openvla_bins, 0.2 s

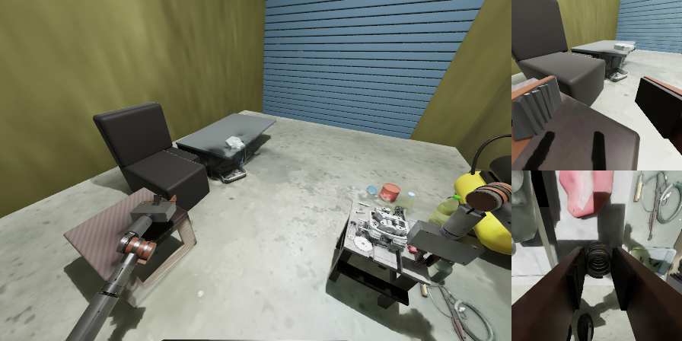R 587 311 609, 0 83 56, 86 28 -42, 23. L -429 134 831, 0 -38 93, 100 1 1, 72. Base. Camera 638, 0 -82 -57

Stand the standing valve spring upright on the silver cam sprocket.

126 121 122 126 128 129 53 128 128 128 128 128 128 255 128 128 128
